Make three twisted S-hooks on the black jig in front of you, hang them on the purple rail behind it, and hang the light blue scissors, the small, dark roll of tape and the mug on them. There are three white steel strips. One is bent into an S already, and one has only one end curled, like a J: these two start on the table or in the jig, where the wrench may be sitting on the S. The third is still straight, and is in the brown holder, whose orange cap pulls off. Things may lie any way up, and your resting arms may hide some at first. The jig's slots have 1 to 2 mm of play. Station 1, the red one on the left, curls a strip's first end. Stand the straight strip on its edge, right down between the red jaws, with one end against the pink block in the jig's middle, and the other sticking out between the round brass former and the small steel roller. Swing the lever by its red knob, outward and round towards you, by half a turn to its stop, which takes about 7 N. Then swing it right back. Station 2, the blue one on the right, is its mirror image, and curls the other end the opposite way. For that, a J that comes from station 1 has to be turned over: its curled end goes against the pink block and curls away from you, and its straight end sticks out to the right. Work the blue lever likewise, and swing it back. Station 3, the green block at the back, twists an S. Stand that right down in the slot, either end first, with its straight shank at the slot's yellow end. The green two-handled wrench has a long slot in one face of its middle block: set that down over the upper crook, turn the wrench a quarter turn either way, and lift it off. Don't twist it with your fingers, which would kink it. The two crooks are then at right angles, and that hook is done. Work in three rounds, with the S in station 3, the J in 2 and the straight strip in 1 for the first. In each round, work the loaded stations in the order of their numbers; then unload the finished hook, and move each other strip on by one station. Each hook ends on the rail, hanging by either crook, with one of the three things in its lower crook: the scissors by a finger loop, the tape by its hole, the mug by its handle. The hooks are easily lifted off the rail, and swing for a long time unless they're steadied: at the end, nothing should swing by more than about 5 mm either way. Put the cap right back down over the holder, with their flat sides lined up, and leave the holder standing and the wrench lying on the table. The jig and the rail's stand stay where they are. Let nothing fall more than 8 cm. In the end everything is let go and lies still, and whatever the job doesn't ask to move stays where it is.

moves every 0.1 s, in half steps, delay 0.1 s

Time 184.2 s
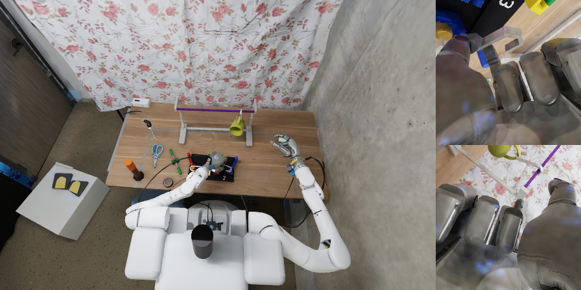C558 R577765422416528546447470421043e612747274 L510829416515595526528471591002e401786326

L488472518525524520500
L485472521525524520500
L484472523525522520500
L484472523525522520500
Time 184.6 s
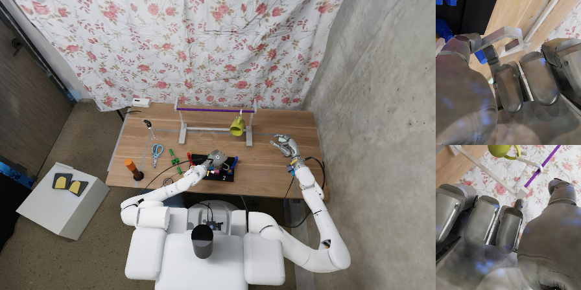C558 R577765422416528546447470421043e612747274 L508825419507591540548462579002e396780332

L484474523525522520500
L483474525526522521500
L483474525526524521500
L484474523525524520500
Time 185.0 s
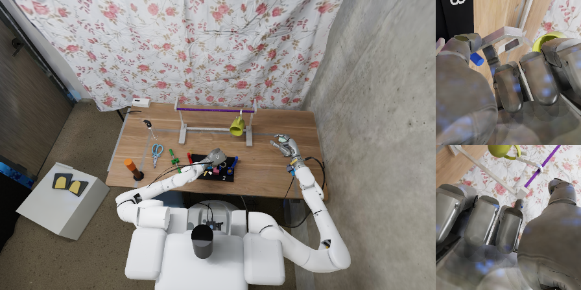C558 R577765422416528546447470421043e612747274 L505821422501584555566458562002e391774337

L481476526525522520500
L481478526525522520500
L483480525525522520500
L483480525525522520500
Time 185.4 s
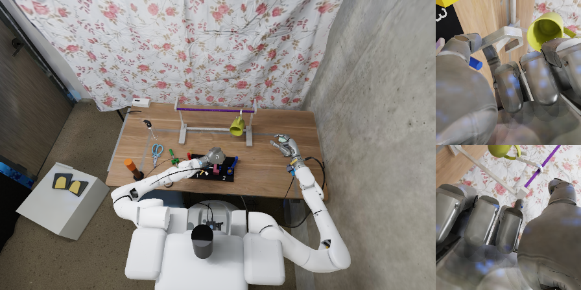C558 R577765422416528546447470421043e612747274 L502817426501573568581460542002e387768341

L483482525525522520500
L483484525525522520500
L485488521525522520500
L486488520525522520500
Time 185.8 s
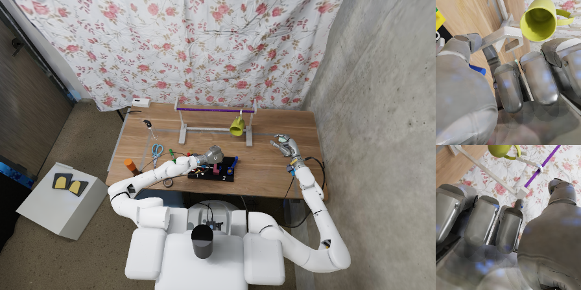C558 R577765422416528546447470421043e612747274 L499815429503560580592467521002e385763344

L488492518525522520500
L488492518525522520500
L489496514523522519500
L492498514523522519500
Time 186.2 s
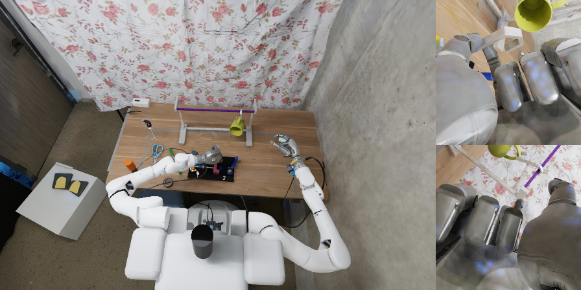C558 R577765422416528546447470421043e612747274 L497814432510546588598479500002e384759347

L494502511523520519500
L495504509523520519500
L497510503514512511500
L497512503505504504500
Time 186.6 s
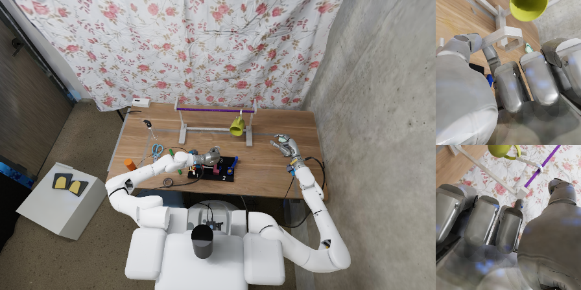C558 R577765422416528546447470421043e612747274 L496815434518533593598494483002e384757348

L502512501
L503512503
L503514500
L501516498500502500500
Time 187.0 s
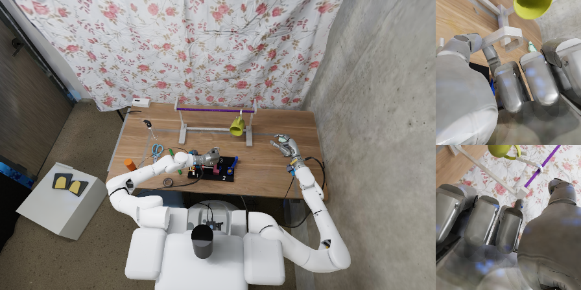C558 R577765422416528546447470421043e612747274 L495818434518532593598495482002e384758348

L503510497
L503504500
L504498501
L503498500
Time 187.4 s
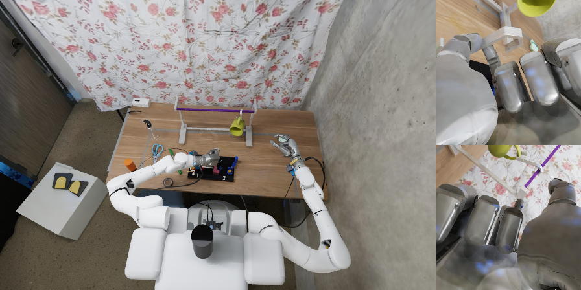C558 R577765422416528546447470421043e612747274 L495820434519532593598496482002e385759348

L503498500
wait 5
L500508500501500498500
L500518500503500497500
L497528497
L498534496
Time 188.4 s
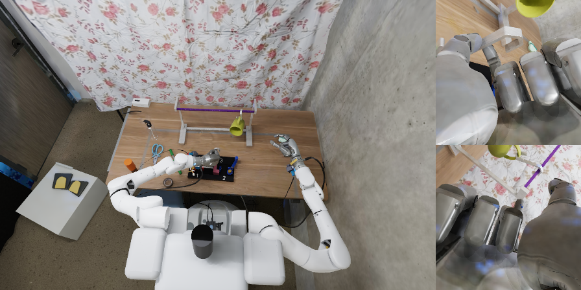C558 R577765422416528546447470421043e612747274 L496821434520530593598494481002e385760348

L497532497
L500526497
L500520497
L501512498
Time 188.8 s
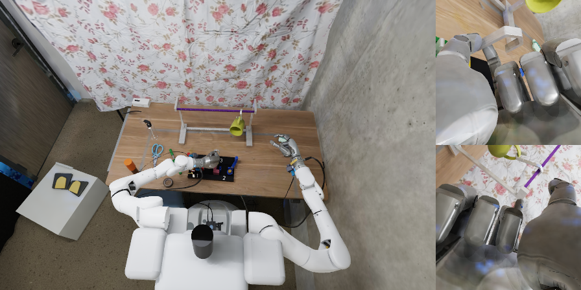C558 R577765422416528546447470421043e612747274 L495826434519531593598494481002e386762347

L501512498
L501514498
L500518497
L500516497
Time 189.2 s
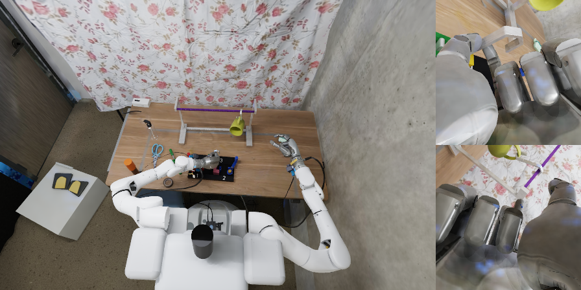C558 R577765422416528546447470421043e612747274 L496829434520531593598494481002e387763347

L500510497
L500506497
hold
hold
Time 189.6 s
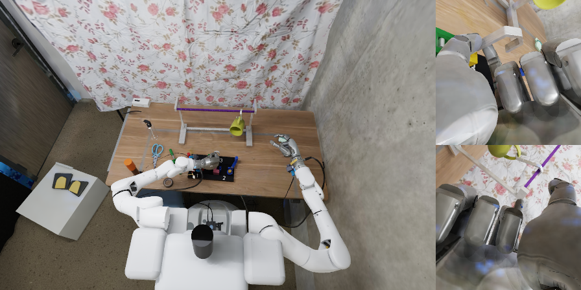C558 R577765422416528546447470421043e612747274 L496830434520531593598494481002e387764347

hold
L500502500500500500524
L500502500500500500524
L498502499500500500513
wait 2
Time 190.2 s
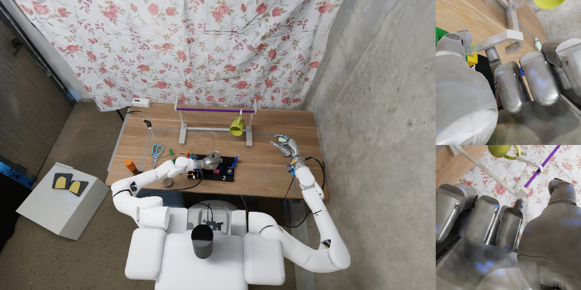C558 R577765422416528546447470421043e612747274 L496830434520531593598494481021e387763347

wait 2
R477512497 L494492475
R453526495 L490482448
R429536492499498502494 L489484450495498496500
R427538492499498502494 L489490466492498491500
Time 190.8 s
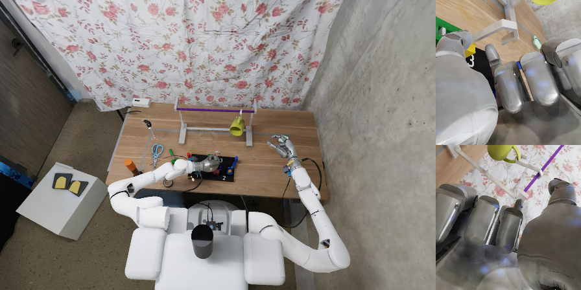C558 R572768421416528547446470421043e612747275 L495828428520531593598493482021e384762344

R427536492 L488488480492496488500
R449524493 L492492488493496492500
R449524493 L492494494492494491500
R441526496500500497500 L493490497487492484500
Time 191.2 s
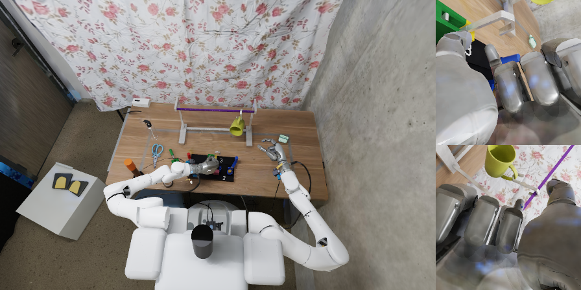C558 R561775420416528546446470421039e613749277 L493827424520535592598486485021e381760341

R427534492 L488490498487492482500
R447522493 L489494501492494488500
R448526494501494493495 L484496500490494490500
R441528496503492484495 L486490499487492484500
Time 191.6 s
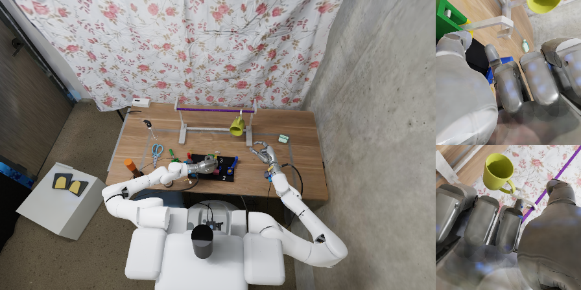C558 R550780419417530546446471421038e613749281 L491825423520541589596474491021e380760339

R430534495501490483500e504510537 L482488501487492482500
R450522495499492489500e498516522 L487494500490494487500
R450520495500492487500 L483494502490494490500
R441526496503492484500 L482486501487492484500
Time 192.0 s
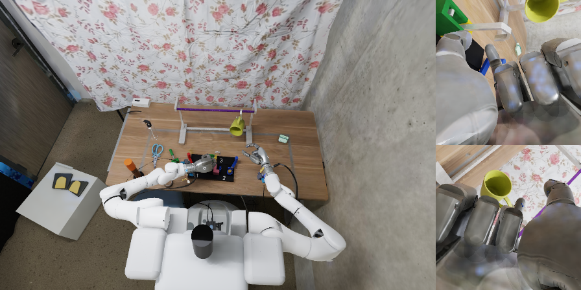C558 R539787418418539542447477418034e614751287 L489823422520546586593463498021e378759337

R430532495501490483500 L476484501485490483500
R450522495500492487500e491532521 L482490501490494490500
R451518497503492487500e486542514 L483488499492496488500
R443526498501492486500 L482482501488494483500
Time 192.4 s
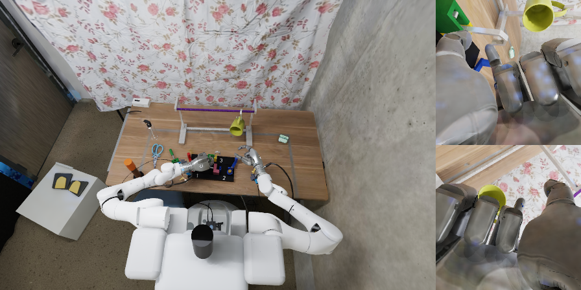C558 R529793417421549538449484415034e614753294 L485821422521552583589454506021e377757335

R430532495501490483500 L475484503485490483500
R447518499502494488500 L480490502490492490500
R447518499502494488494 L482488501492494488500
R442526499503492484494 L478482498488494483500
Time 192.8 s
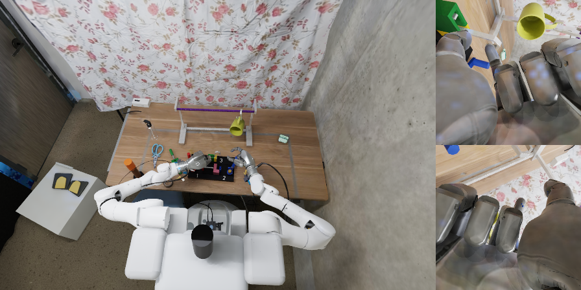C558 R519799417426557534452490413032e611761300 L482818422523556579582445515021e375755333

R428532493501488483500 L470480502485492483500
R447520496500492490500 L478488502490494490500
R448522497499492489500 L480484502492494488500e494496485
R443530498501492483500 L477480500488494483500e492494481
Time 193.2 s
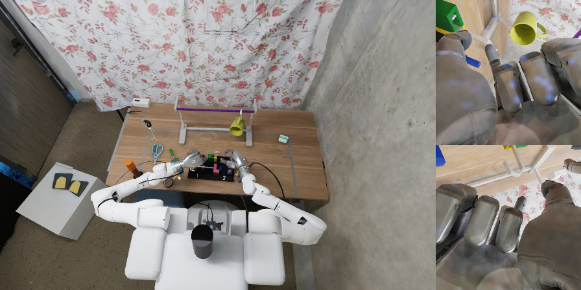C558 R508805416431565531456495410027e606769306 L477814422526560575575439524021e373752331

R430534495502490481500 L469480500485492483500
R448526494500492487500 L476490501490494490500
R451530497498492486500 L479486501490494490500
R448536501501490480500 L474478500485494483500
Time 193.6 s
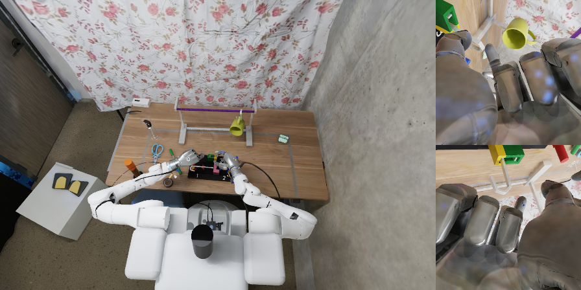C558 R498811415437573528460501408027e600775314 L473811422529564571567433532021e371750328

R433540497499488479500 L468476502487492482500
R454528496501492486500 L478486502492494488500
R456530498500492484500 L476486501489494488500
R450542501500490477500 L469476500485492483500
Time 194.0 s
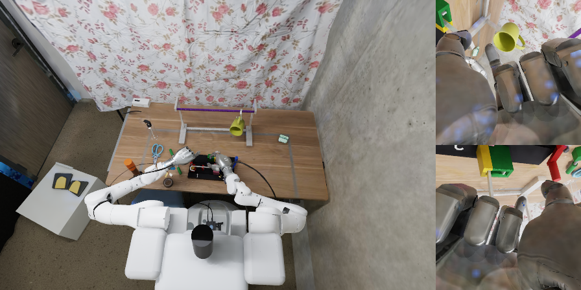C558 R488818415445580525466506406027e593780323 L468807423533566567557429542021e370747326

R440540501502488476500 L465472502485492483500
R445546502501486473500 L462470500484492479500e491478482
R446552503502484468500 L455466502482490475500e491474482
R465534502502488476500 L465480502485492483500
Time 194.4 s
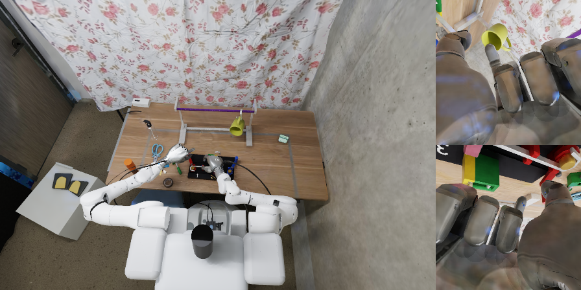C558 R478827415459589521475511404027e584781334 L461800423540568561543427554021e368742324

R476524504502490481500 L463482501484492485500
R484524507502492481500e472496529 L455466502479490475500
R489516504502494488500e480502512 L443464503477488474500
R496508502 L441470496474488471500
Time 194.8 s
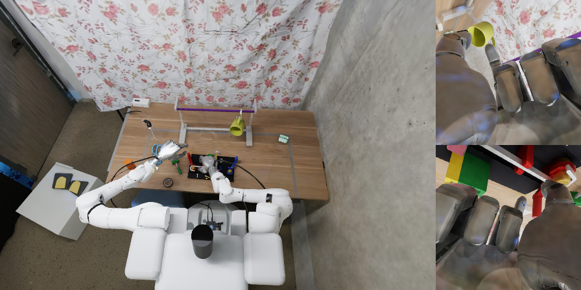C558 R473832416469593520484515403027e578780343 L452793425547569555527429565021e367738320

L441472496473486470500
L443474498474486471500
L447476496474488471500e500524443
L447476496473488473500e501548429
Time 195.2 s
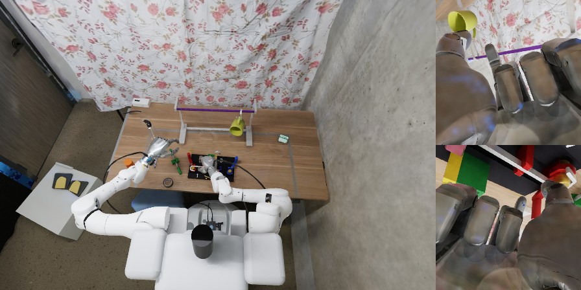C558 R472833416470593520484516403027e577780343 L442786425557567548506439579021e366736313

Re496512486 L441462504477484468500
Re495514483 L442456508478484470500
R501504496 L449464505477486471500e509532448
L453466504477488471500e510532449
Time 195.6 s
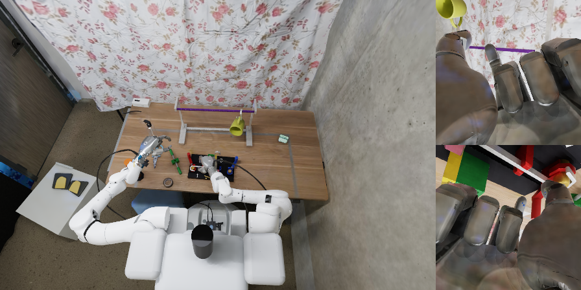C558 R472833416470593520484516402027e577781341 L431780426567562541487455588021e367742302

L455460505480486468500
L457458506480486471500
L462470503477488471500
Re495512483 L463472501477488471500
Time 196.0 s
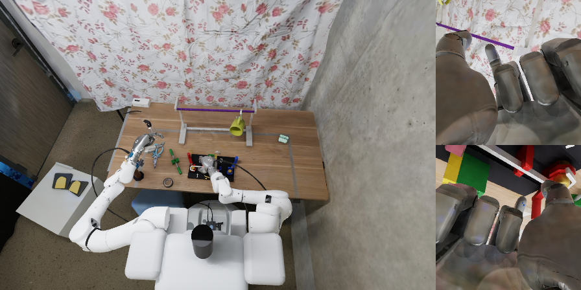C558 R472833416470593520484516403027e577782341 L422773427576553539470476592021e368746294

Re494514482 L469476500477488474500
R501504498 L474478500479488475500
L484484497487492484500
L487488497489494486500
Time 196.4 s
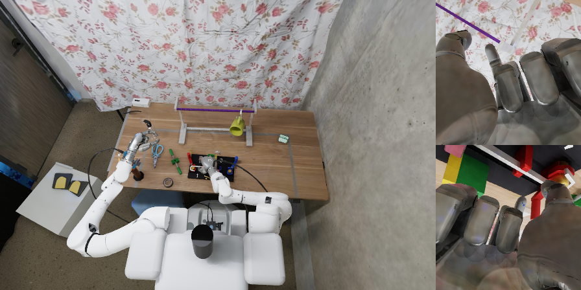C558 R472833416470593520484515402027e576783339 L416768428581544538459497591021e369745289

L487488500487492482500
Re493512484 L487488500487492482500
Re492514481 L494490498492496488500
R500504497 L494490498489494486500
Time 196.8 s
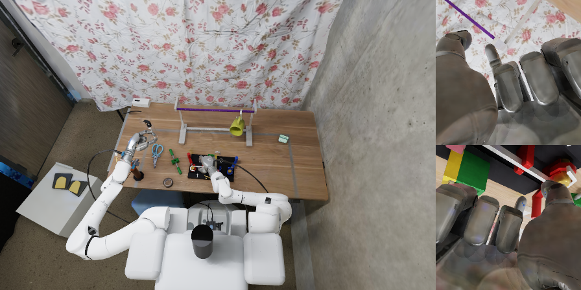C558 R472832416470593520484516403027e576784338 L414767428584538538455510589021e369745286

L492490501484492479500
L494490498487494484500
L496492499490494487500e504508488
L496492499489494486500e506508489
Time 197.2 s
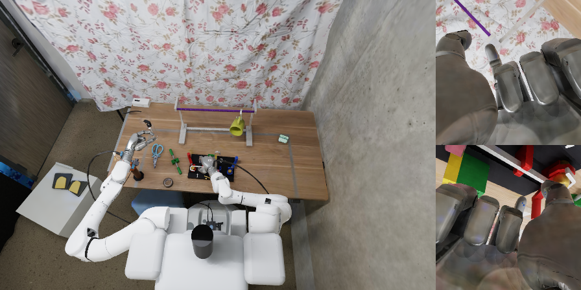C558 R472833416470593520484516403027e576785337 L412766428586531539453524585021e369744284

Re494510485 L497490500493496489500
Re494510488 L500488500
L502492501
L500494500
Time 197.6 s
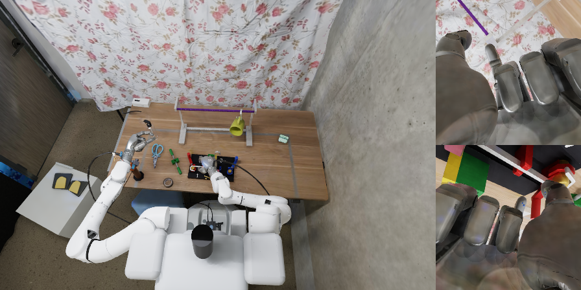C558 R472833416470593520484515402027e575786335 L412765428587528540452531582021e370745283

L500494500
L499494502
hold
hold
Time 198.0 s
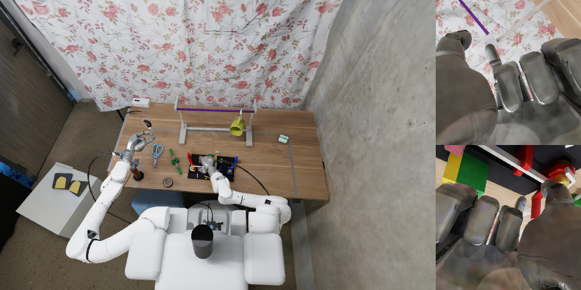C558 R472833416470593520484516403027e575786335 L412765428587528540452530582021e370745283

hold
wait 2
R495512503
R492524507
R492530507
